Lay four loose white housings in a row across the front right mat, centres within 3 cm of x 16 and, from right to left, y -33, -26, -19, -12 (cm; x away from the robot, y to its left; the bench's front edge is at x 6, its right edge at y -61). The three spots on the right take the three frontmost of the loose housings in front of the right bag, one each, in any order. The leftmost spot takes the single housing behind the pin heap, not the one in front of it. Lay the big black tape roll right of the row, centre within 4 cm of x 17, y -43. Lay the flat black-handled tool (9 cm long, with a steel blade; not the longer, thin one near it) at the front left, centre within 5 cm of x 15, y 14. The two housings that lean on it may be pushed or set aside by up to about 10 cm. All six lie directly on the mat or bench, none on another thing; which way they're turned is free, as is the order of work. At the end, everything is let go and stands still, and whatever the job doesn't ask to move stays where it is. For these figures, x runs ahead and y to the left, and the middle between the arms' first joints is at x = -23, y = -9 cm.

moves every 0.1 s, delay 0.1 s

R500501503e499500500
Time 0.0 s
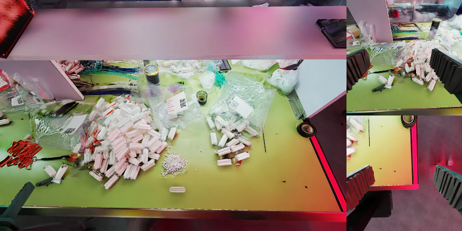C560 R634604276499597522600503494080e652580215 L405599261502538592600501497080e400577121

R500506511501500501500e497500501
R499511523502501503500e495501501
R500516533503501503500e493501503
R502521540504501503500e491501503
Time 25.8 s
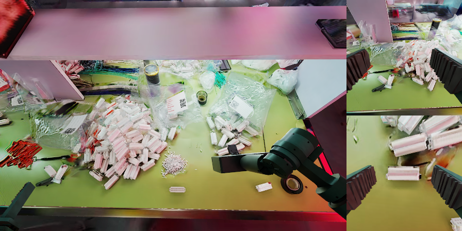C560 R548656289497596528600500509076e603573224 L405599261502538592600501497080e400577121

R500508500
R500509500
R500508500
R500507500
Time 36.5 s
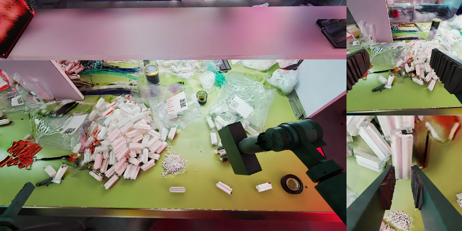C560 R545653298489597521531523408021e582566219 L405599261502538592600501497080e400577121

R501488496
R501488497e510508498
R500494498e511506502
R502499500
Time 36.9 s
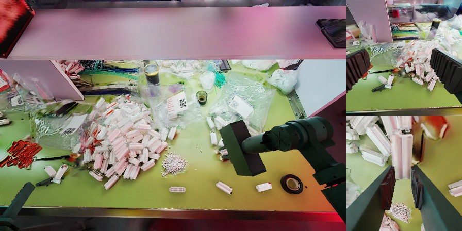C560 R544649296489597520531523408021e583568217 L405599261502538592600501497080e400577121

hold
hold
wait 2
R501501497e500502497
R505505489e501510488
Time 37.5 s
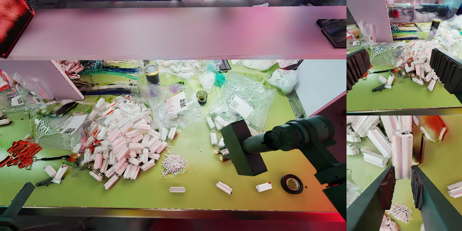C560 R545649296489597521531523408021e584571215 L405599261502538592600501497080e400577121

R509510478e503518475
R512513467e504523464
R515513459e505525456
R518511455e506523452
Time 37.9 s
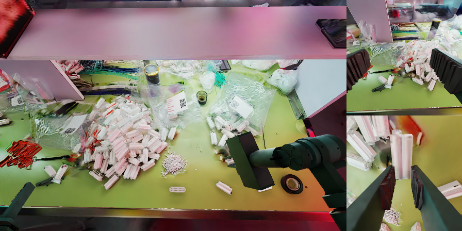C560 R551653284489597521531524408021e586578203 L405599261502538592600501497080e400577121

R520507455e506520452
R517503459e505514457
R514501466e504510465
R509501479e503505478
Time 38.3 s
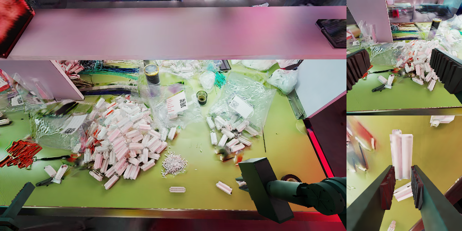C560 R558655267490597521531523408021e588585187 L405599261502538592600501497080e400577121

R503501491e501502492
R500500498
hold
hold
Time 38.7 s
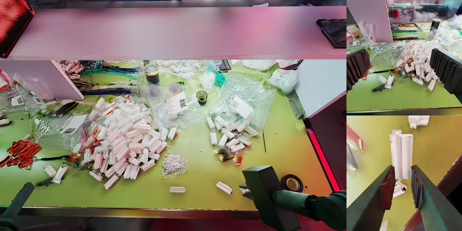C560 R559655264490597520531523408021e589586183 L405599261502538592600501497080e400577121

hold
R500505501
R499509502
R499510502e518507509
R500509502e523508512
R501507502
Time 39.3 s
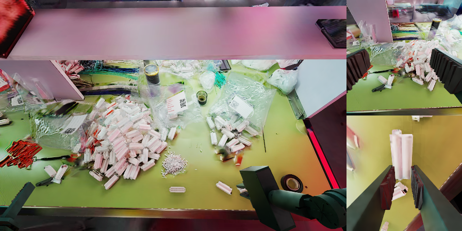C560 R558658265489597521531523408021e592587184 L405599261502538592600501497080e400577121

R501505502
R499503501e515504509
R500501501500500500514e515504508
R502501501500500500514
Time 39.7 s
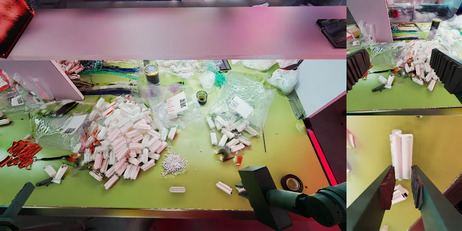C560 R559660266489597521531523408024e597589187 L405599261502538592600501497080e400577121

R500500500500500500510
hold
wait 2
R500494499
R501488497
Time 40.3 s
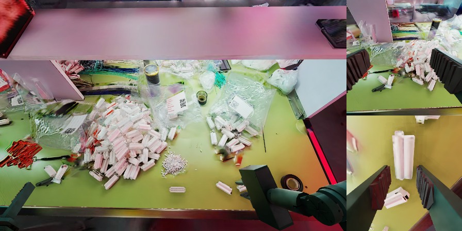C560 R558660266489597521531523408034e598589188 L405599261502538592600501497080e400577121

R501488497
R501488497500500500521e514503507
R501487498500500500521e517503509
R502493499500499500512
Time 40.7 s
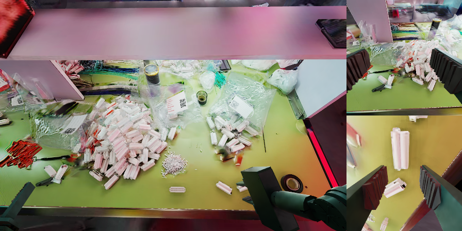C560 R559654264489597520531523408054e601589188 L405599261502538592600501497080e400577121

hold
hold
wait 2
R504496499e500500499
R514485497e503502495
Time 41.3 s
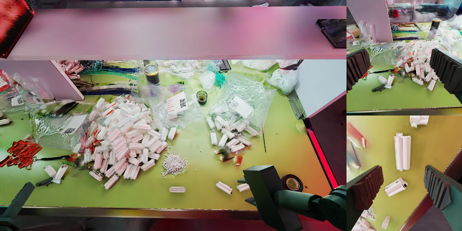C560 R559652264488597521531523408055e603590188 L405599261502538592600501497080e400577121

R526473494500501500500e507504492
R535467488e510505489
R535466484e510505488
R531471484e509504490
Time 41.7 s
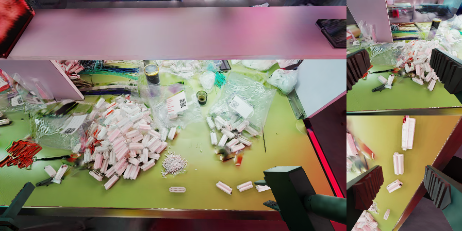C560 R570641260489597521531523408055e605591185 L405599261502538592600501497080e400577121

R520482489e506503493
R507494495e502501497
hold
hold
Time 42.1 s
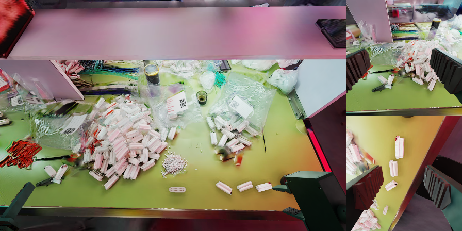C560 R577635257489597520530523408055e607592183 L405599261502538592600501497080e400577121

hold
hold
L496506501498504502460
L492513502495508504460
L489518502493512505467
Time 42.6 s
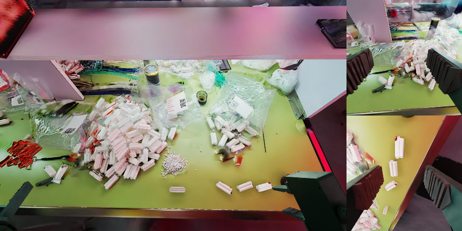C560 R577635257489597520530523408055e607592183 L403601262506541591600504491060e390575124

L487521503492514506478
L485522504491514507489
L485521504492515506500
L485522503492515506500
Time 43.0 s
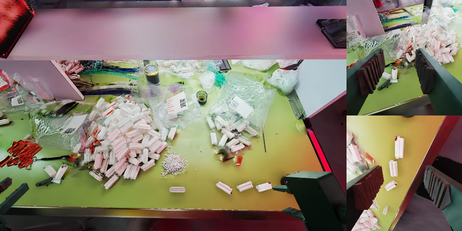C560 R577635257489597521530523408055e607592183 L398611263521553582595510469039e361565134

L485522503491514507500
L486522503492515507500
L486522503492515507500
L484522503491514507500
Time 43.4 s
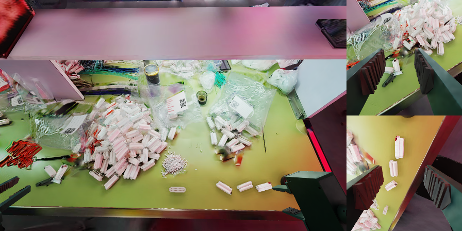C560 R577635257489597521530523408055e607592183 L392622264532565568584513448038e339548153

L485521504492515506500
L485522504492515506500
L484521505492514507500
L491517506494513505500
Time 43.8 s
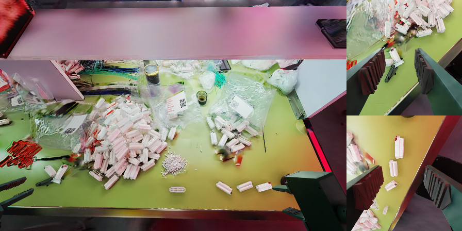C560 R577635257489597520530523408055e607592183 L387633264539577550569511429038e330531177

L491509506496508503500
L493505509498507503500
L492505510498506503500
L488510510497509504500
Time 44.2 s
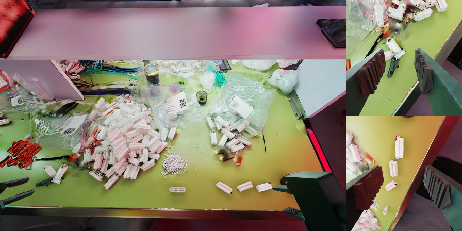C560 R577635257489597520530523408055e607592183 L384638264541582541561510421038e330522193

L490507508498508504500
L490510508496510505500
L488519505493513505500
L489519506495514506500
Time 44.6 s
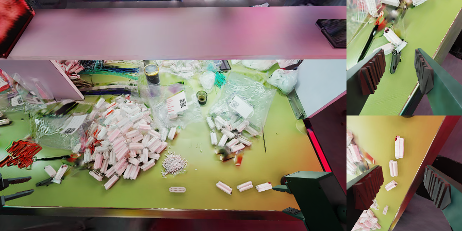C560 R577635257489597520530523408055e607592183 L379644266540587530549507413038e333522203

L493514503496509504500
L496512502496507502500
L496511501497505502500
L497509501498504502500
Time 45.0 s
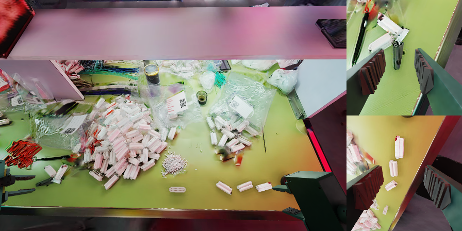C560 R577635257489597520530523408055e607592183 L375650267538591518536503407038e337525212

L497508501498504501500
L498506500498503501500
L499505500498502501500
L498505500499502501500
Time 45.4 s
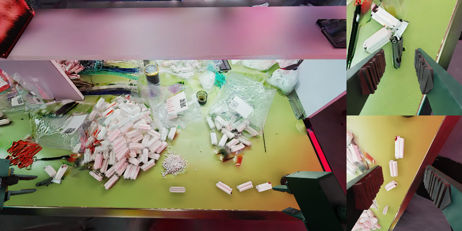C560 R577635257489597520530523408055e607592183 L374653267537592514532502405038e339527215

L498504501499502501500
L498505500
L499504500499502501500
L499502500
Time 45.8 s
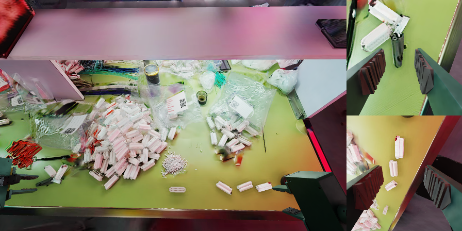C560 R577635257489597520530523408055e607592183 L373655267536593511529500404038e341528217

hold
hold
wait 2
L503503504500499499500
L505506509500498499500
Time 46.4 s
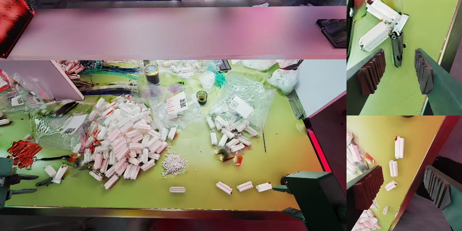C560 R577635257489597520530523408055e607592183 L373656268536593511529500404038e341529217

L503509506
L501511501
L501510500
L501509499
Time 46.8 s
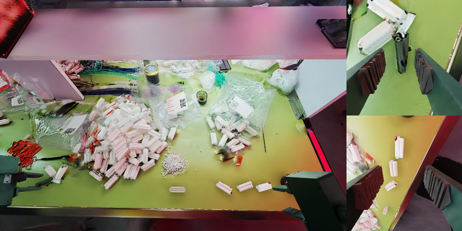C560 R577635257489597520530523408055e607592183 L374659270536592512531500405038e344532220

L500507499
L500506500
L500504500
L500502500
